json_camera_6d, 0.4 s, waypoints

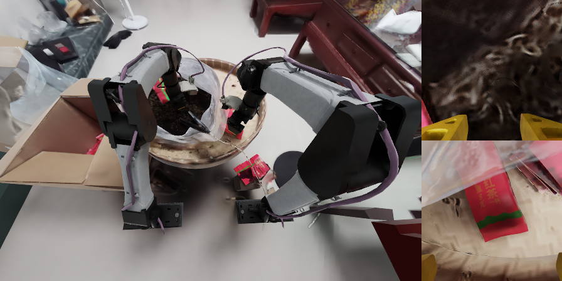R 122 -74 532, -8 41 91, 59 -72 37, 82. L -155 -184 612, -1 33 94, 45 84 -29, 36. Camera 981, 2 -42 -91
{"right": {"position": [0.122, -0.074, 0.532], "rotation": [-0.804, -0.567, 0.182, 0.590, -0.716, 0.373], "gripper": 0.082}, "left": {"position": [-0.155, -0.184, 0.612], "rotation": [0.892, -0.422, 0.159, 0.451, 0.844, -0.291], "gripper": 0.036}}

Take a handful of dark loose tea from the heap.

{"right": {"position": [0.118, -0.075, 0.546], "rotation": [-0.814, -0.558, 0.165, 0.576, -0.732, 0.364], "gripper": 0.080}, "left": {"position": [-0.154, -0.173, 0.621], "rotation": [0.908, -0.378, 0.180, 0.418, 0.842, -0.340], "gripper": 0.035}}
